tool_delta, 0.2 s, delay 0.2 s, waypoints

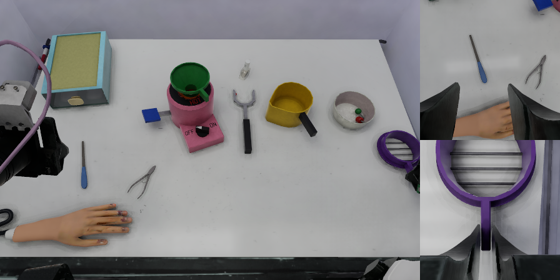R 509 695 307, -1 70 71, 100 0 2, 10. L -305 508 281, 6 58 81, 100 1 -8, 55. Camera 727, 0 86 51, 100 -1 0

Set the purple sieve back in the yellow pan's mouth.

R517500481500500500490 L500500499500501500501
